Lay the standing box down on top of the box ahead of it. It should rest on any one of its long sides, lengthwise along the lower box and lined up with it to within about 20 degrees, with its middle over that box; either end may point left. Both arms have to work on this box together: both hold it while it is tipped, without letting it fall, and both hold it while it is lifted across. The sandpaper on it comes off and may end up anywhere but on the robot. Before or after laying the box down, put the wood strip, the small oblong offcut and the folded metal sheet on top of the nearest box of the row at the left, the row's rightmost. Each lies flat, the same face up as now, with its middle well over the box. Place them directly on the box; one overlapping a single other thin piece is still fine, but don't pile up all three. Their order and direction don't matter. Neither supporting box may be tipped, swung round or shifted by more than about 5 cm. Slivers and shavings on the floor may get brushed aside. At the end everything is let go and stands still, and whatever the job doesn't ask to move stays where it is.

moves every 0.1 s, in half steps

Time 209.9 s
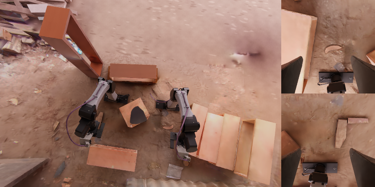C577 R427762252494589454401500515087 L563759233494587450401501514087

L506512469500490496500
L511524439498482494500
L515542405495468492500
L512554393495458490500
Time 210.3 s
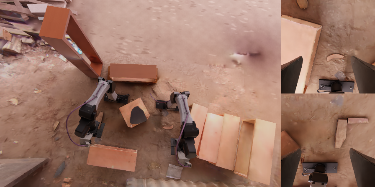C577 R427762252494589454401500515087 L564764221501585447400505506087

L505562383489450491485
L505566379485442489485
L501574382481438489474
L501580382479436490482
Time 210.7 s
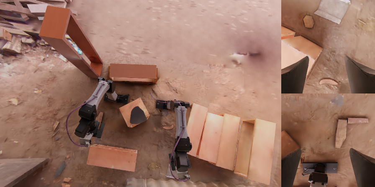C577 R427762252494589454401500515087 L563776199519579442402510482060

L506588387477436488482
L508594389475436486491
L512600397473436486495
L515604403469436486500
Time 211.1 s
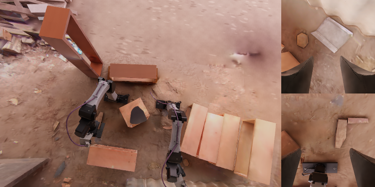C577 R427762252494589454401500515087 L563793178541569440412512453047

L518606416467438486500
L517608427465440487500
L516602441467448486500
L512596451469456488500
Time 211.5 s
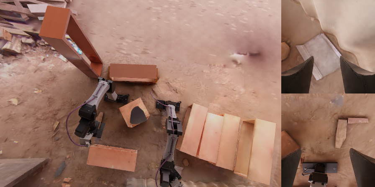C577 R427762252494589454401500515087 L564812165560556443428507431047

L509578463475466492500
L506568469481476493500
L501536480488484495500
L497508486490490497500
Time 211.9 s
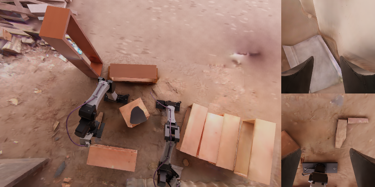C577 R427762252494589454401500515087 L566825162568551447437505423047

L493490486492496499500
L491482485490498499500
L491482485490498499500
L491482485492498499500
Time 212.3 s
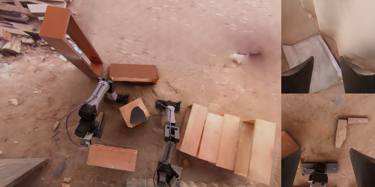C577 R427762252494589454401500515087 L566824162569550447437505422047

L493486486492498501500
L493488488
L493492490
L493492490
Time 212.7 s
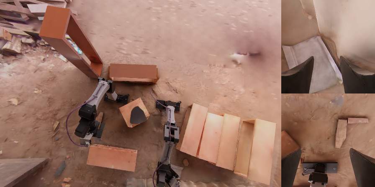C577 R427762252494589454401500515087 L566824161570548448438504421046

L493492492
L493492492
L493492492
L491502489496504502500
L487512485494508504500
L487526487494508504500
L487538489496508504500
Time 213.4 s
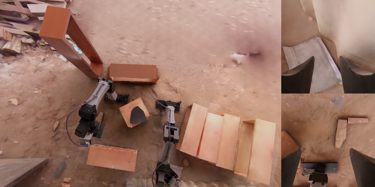C577 R427762252494589454401500515087 L566824161572545447439506421044

L489546489497506508500
L489552489497506512500
L488554507497502516500
L490554525497498518500
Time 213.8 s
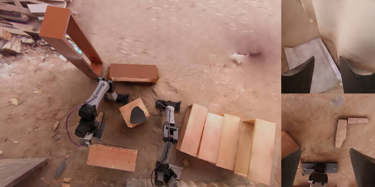C577 R427762252494589454401500515087 L566824161574542447439507421044

L491554543498494520500
L492544559501490516500
L499526568501488510500
L504510576502486506500
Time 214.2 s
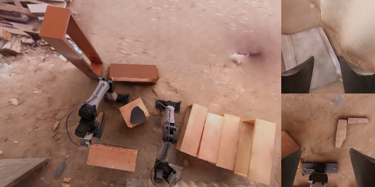C577 R427762252494589454401500515087 L564830166572546449443499418046

L508512578506486504500
L512512575506486502500
L514510559506490500500
L516508547508492497500
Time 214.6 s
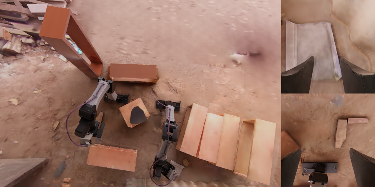C577 R427762252494589454401500515087 L563830171574547452447497415046

L508496525508494497500
L503486512508496497500
L502472504
L504464502
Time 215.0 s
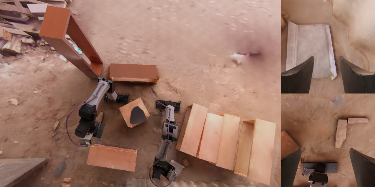C577 R427762252494589454401500515087 L562827171575548454447500415046

L507476508506494504484
L504478506509490509484
L500480496505488516491
L500498496505486518500
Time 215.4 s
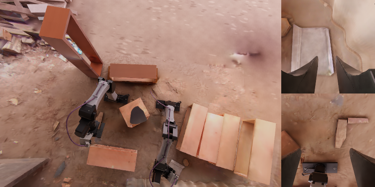C577 R427762252494589454401500515087 L561820171574552458450502413031

L504516502505490514500
L508522503503492510500
L511522511506494506500
L513520513506496504500
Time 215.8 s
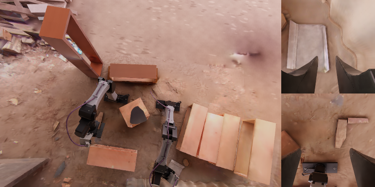C577 R427762252494589454401500515087 L559820170573555460452499412031

L513520513506496502500
L515520513506496502500
L515518513506498500500
L513518513508498499500
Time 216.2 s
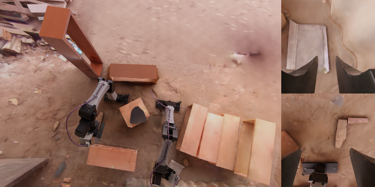C577 R427762252494589454401500515087 L561820170573556460453498412031

L509516513508500497500
L503512510
L501508508
hold
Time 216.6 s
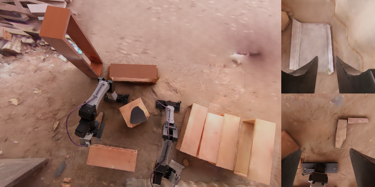C577 R427762252494589454401500515087 L561822171573557462454501411031

hold
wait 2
L502486502500502502500
L504476504498506506500
L507466483498510504500
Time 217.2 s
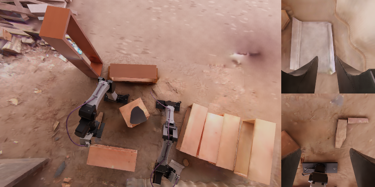C577 R427762252494589454401500515087 L562825172572558463452503412031

L513448463496512500500
L513458459492510499500
L507480459490508499500
L502494478496504500500
